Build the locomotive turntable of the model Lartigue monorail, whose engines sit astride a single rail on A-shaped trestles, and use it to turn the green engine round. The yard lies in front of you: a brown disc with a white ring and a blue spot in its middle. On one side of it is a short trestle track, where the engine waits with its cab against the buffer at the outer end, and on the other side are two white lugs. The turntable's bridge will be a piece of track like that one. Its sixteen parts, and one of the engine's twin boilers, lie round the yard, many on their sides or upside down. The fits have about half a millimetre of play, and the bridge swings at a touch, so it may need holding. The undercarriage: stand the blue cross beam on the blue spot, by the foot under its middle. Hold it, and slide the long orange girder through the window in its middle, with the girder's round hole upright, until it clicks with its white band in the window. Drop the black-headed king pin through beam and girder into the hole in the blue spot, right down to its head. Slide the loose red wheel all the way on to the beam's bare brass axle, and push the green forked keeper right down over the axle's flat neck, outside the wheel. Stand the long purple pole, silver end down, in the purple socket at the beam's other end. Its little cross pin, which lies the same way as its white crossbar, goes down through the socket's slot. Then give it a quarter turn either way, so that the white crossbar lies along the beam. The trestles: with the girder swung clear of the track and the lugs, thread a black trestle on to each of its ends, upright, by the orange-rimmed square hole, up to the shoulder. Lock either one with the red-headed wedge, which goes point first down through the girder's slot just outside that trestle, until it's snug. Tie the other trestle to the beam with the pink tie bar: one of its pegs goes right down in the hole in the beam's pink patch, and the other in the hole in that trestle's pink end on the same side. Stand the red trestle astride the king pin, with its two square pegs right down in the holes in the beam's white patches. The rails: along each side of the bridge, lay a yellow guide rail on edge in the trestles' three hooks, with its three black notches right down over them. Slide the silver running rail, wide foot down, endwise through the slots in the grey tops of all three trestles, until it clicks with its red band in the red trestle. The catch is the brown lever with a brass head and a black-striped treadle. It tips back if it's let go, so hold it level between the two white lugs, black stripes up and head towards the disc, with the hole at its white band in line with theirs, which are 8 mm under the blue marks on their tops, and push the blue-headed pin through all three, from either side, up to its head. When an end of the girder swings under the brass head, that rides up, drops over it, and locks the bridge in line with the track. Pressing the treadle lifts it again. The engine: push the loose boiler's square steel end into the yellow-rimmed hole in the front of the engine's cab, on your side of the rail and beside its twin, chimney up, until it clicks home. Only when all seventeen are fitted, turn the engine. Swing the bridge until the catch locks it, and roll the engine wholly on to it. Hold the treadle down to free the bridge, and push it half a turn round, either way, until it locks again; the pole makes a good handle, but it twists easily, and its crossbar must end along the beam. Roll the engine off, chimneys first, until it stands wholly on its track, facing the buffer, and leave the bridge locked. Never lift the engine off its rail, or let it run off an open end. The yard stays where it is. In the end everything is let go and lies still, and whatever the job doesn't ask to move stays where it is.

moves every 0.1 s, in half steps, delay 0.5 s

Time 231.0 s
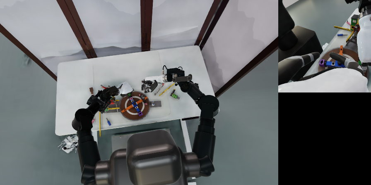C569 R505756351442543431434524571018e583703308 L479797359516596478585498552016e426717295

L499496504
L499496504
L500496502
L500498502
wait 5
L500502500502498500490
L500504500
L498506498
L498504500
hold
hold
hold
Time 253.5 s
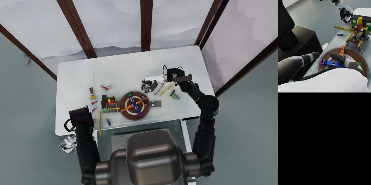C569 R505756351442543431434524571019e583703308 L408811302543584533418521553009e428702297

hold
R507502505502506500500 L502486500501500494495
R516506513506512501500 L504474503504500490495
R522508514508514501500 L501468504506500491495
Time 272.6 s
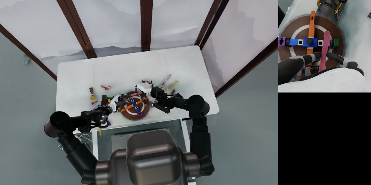C569 R493783356450583476451496587008e571706310 L485759340595494530477552582023e409689284

R498508502505496493496
R499510504508498491496
R497510504508498491496e492514499
R495508503508496491496e494514499
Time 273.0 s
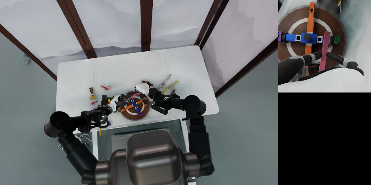C569 R493787357459589480448495585008e567707310 L485759340595494530477552582023e409689284

R502516500503498492496
R500512500503498492496
R500510500505498493496
R500506502505498495496
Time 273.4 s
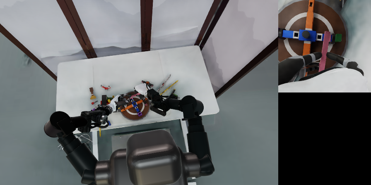C569 R492790357464592483446494584008e564708310 L485759340595494530477552582023e409689284

R500504502
R500504502
R500506502503500496496
R502508502
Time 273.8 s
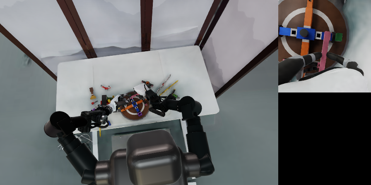C569 R492792357470594486444494583008e563710310 L485759340595494530477552582023e409689284

R500508502503500496496e500514498
R502508502
R502512498501500496496
R502510500
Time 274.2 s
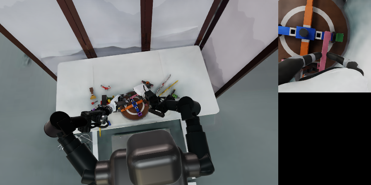C569 R492793357472595487443494582008e562710310 L485759340595494530477552582023e409689284

R500508500503498496496
R502508502
hold
hold
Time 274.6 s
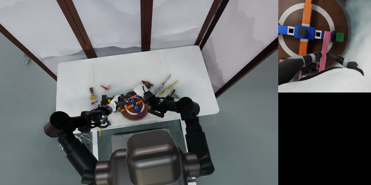C569 R492795357474596489443494582008e561712310 L485759340595494530477552582023e409689284

hold
hold
R502500500505512505496
R504500501507522509496
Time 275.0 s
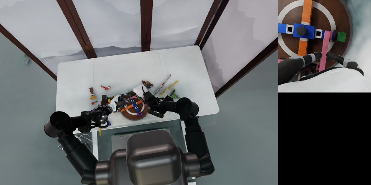C569 R492796357476596489442494581008e560713310 L485759340595494530477552582023e409689284

R499504492501514504496
R499502494
hold
hold
hold
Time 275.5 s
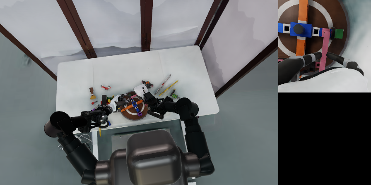C569 R492796359473596494447490584008e560714310 L485759340595494530477552582023e409689284

hold
R497500504502500502496
R497500508
R499502504
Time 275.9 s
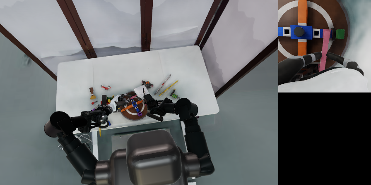C569 R492797357472596495450490586008e560715309 L485759340595494530477552582023e409689284

hold
R498504498
R501506496
R501506494
R503508496
R502510498
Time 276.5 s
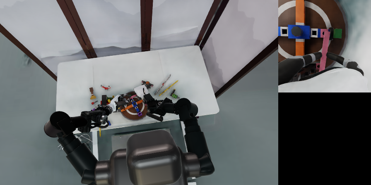C569 R492796358471596496451489586008e560715309 L485759340595494530477552582023e409689284

R502510500
R500508500
R500510500
R500510498
R500506498
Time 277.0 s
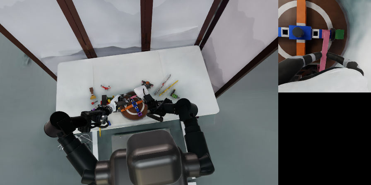C569 R492797358471596496450489586008e560716309 L485759340595494530477552582023e409689284

R500504498
R500504498
R502504498
R502504498
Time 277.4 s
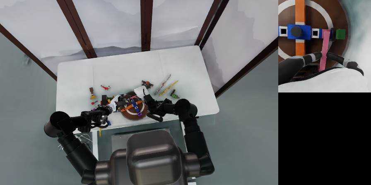C569 R492799358471596496450489586008e559717309 L485759340595494530477552582023e409689284

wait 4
R500502500
R500502502498498502496
R502502500
R506502501
R507502497
R505502495
R503502496
R501504496
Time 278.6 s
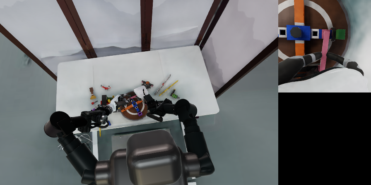C569 R492799358470595495449488585008e559717309 L485759340595494530477552582023e409689284

R498504498
R498504500
R500504502
R502502502
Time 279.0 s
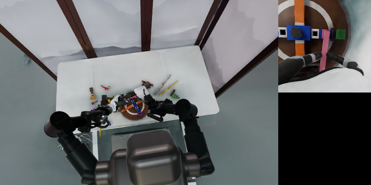C569 R492799358470595495449488585008e560717309 L485759340595494530477552582023e409689284

R504502501
R506502499
R505502497
R501502496
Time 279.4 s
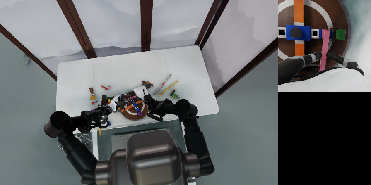C569 R492800358470595495449488586008e560717309 L485759340595494530477552582023e409689284

R501502496
R500502498
R500502498
R501502496
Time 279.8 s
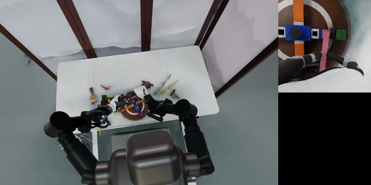C569 R492800358470595495449488585008e560718309 L485759340595494530477552582023e409689284

R501502496
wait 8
R500494498
R500486500
R500488500
R500492502
R500494502
R500494502
R500494502
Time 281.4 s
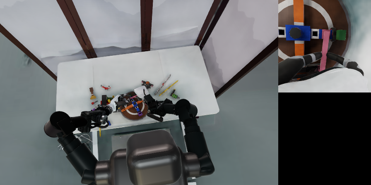C569 R492799358470595495450489586008e560717309 L485759340595494530477552582023e409689284

R499496504
R499496504
hold
hold
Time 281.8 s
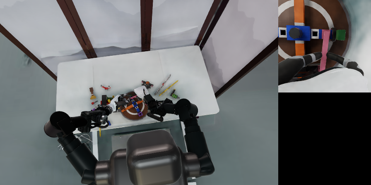C569 R492799358471595495449489586008e560716309 L485759340595494530477552582023e409689284

hold
hold
hold
hold
hold
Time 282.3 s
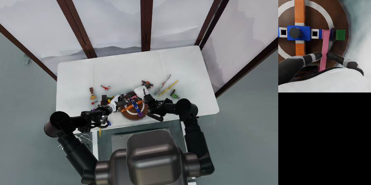C569 R492798358471595494449489586008e560716309 L485759340595494530477552582023e409689284

hold
hold
R500502498498504502496
R500504498498506502496
